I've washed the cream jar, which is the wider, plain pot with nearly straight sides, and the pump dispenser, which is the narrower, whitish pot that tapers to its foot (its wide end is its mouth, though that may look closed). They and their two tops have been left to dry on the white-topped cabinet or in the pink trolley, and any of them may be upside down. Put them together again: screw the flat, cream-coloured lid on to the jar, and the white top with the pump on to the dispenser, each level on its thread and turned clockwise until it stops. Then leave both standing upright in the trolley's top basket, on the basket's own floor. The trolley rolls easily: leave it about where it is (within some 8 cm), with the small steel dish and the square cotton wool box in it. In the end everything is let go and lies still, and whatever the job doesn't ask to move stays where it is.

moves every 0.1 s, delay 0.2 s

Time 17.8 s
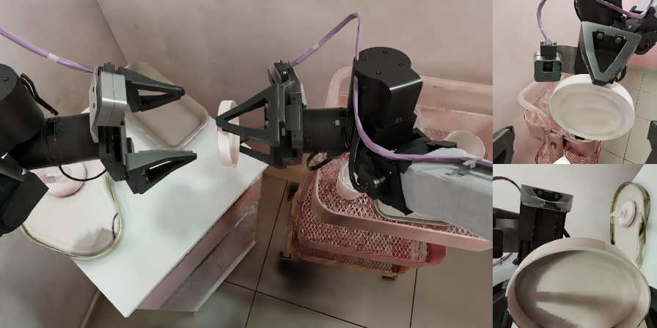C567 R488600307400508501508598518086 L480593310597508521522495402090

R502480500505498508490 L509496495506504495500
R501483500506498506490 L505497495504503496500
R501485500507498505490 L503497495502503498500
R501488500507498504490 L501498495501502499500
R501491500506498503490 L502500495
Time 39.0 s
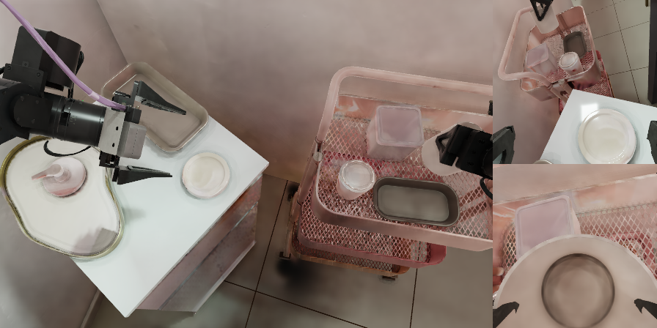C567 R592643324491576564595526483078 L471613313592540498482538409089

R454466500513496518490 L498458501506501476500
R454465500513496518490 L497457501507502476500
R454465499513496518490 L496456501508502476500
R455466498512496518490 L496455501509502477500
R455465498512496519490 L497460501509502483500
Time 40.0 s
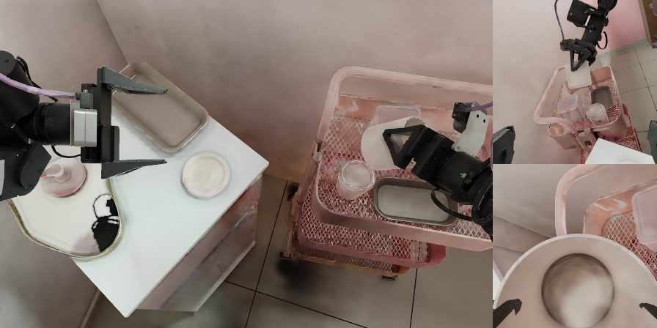C567 R557629319458553573578563499078 L470599313600502499498543410089

R457462496512495519490 L498491499504499499500
R457461496512495519490 L498493499504499499500
R458461496511495519490 L498494500503499499500
R458460497511494519490 L499494500503499499500
R459459497512495519490 L499494500503499499500
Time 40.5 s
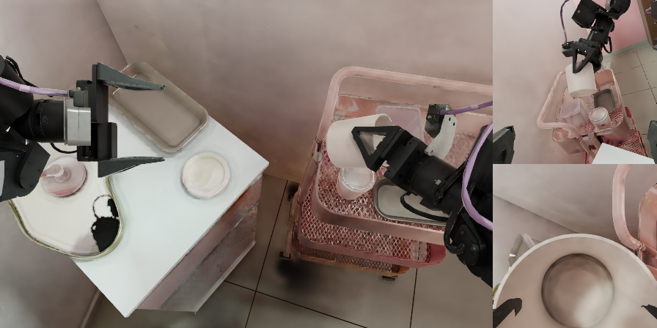C567 R541623317445541573565575507078 L469598313600501499499544410089

R461460496512495519490 L500496500
R462461496511496519490 L500497500
R463462497510496519490 L500498501
R464463497510496518490
R464462496510496518490
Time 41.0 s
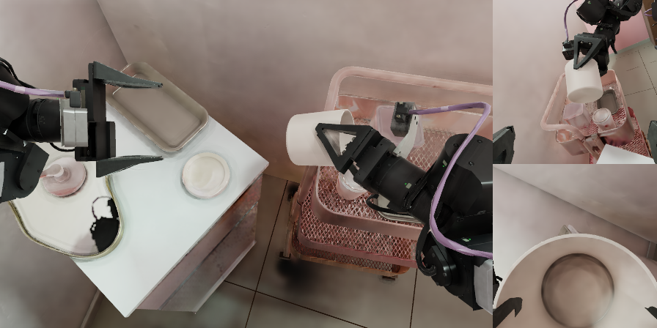C567 R524615315432524569548586518078 L469597313600501499499546411089

R464461496510496519490
R466460496510497519490
R466458497510496520490
R466454498511496520490
R467451499511496520490
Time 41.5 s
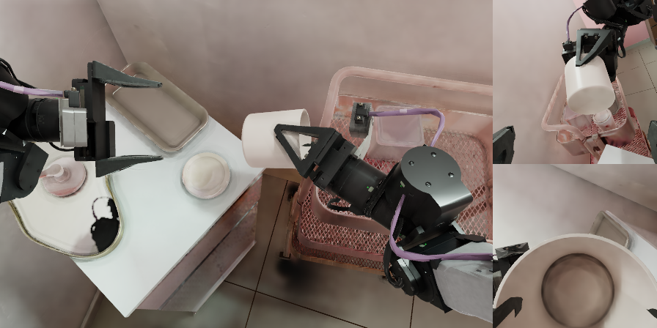C567 R507610311423510562531592523078 L469596313600500499499547412089

R478454501511498517490
R483456501511499516490
R486461501509499514490
R485465499508499513490
R486466498508498512490
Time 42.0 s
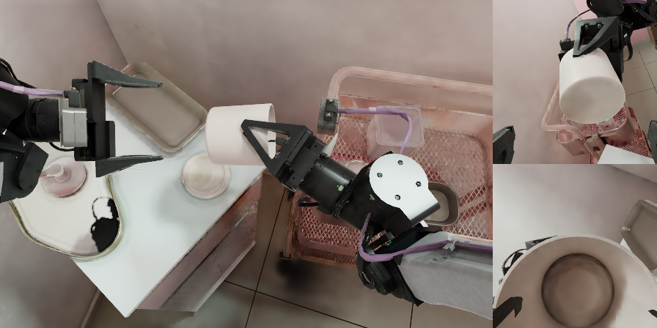C567 R496604311419497558516594528078 L469596313600500499499547412089

R489469499508499511490
R492471500507499510490
R493472500507500510490
R494472499507500509490
R493472499506499509490
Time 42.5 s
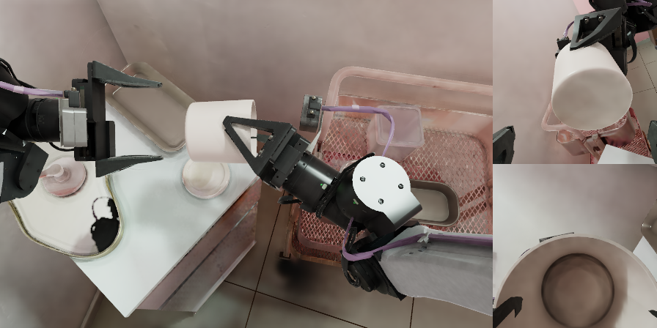C567 R490601310417490555509595531078 L469596313600500499499547412089

R495473499506499509490
R497475500506500508490
R499478500506501507490
R501479500505501506490
R501478500505501506490
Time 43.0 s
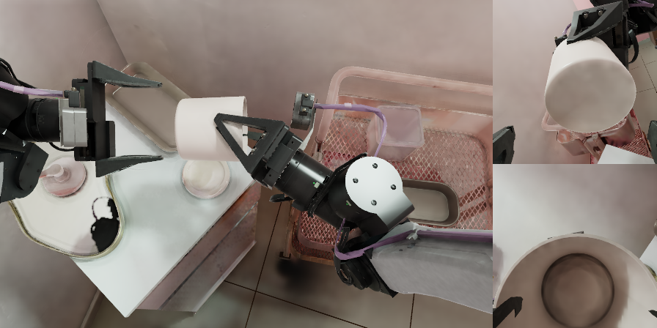C567 R487599309417487554506595532078 L469596313600500499499547412089

R501479500505501506490
R501478500505501506490
R501480499505500505490
R502485499504500504490
R502489498503500503490
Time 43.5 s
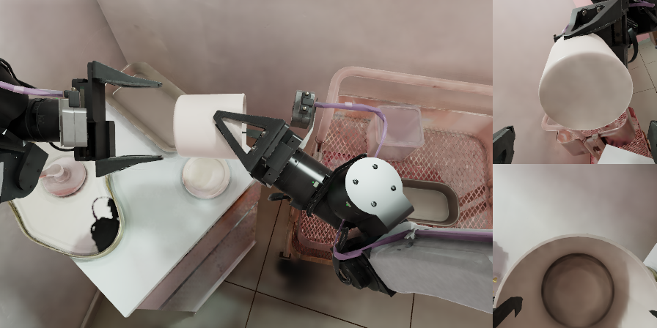C567 R487596310418483554503594534078 L469596313600500499499547412089

R501492499
R501495499
R501498499
hold
hold
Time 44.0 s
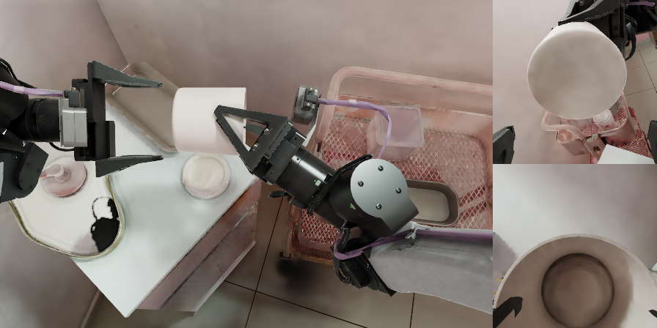C567 R487593310418479554500593536078 L469596313600500499499547412089

R500502500
R500502500
R500502500
R500502500
R500502500
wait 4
R500502500
hold
L508500502500501501500
L515500504500502501500
L522498504
L527497502
L529498500
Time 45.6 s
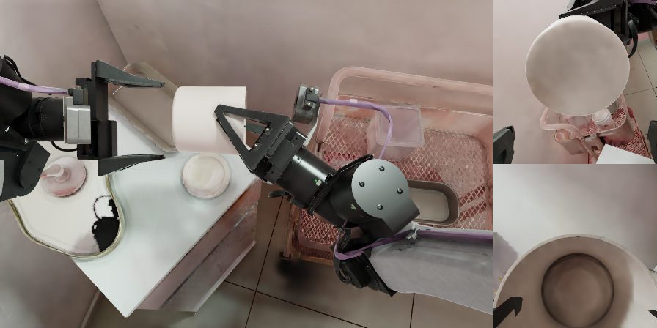C567 R487593310418479554500593537078 L472596313600501499498546411089

L527497500
L520498502
L519493500
L520489498
L521485495
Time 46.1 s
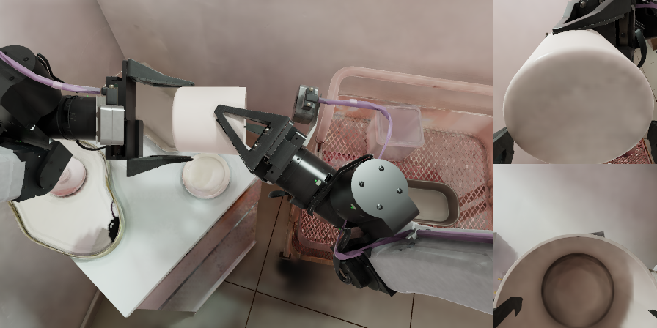C567 R487593310418479554500593536078 L481595312600502498497545411089

L519482495
L511484498503499499500
L506489501
L504493502
L504494501
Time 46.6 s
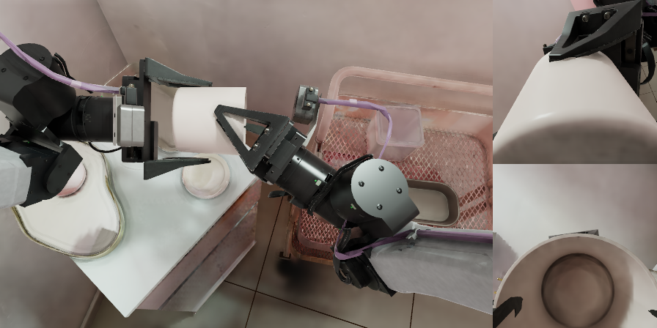C567 R487593310418479554500593536078 L486592310600502498498544410089

L503493500503501499500
L503493500503501499500
L503494500
L503495499
L501497499
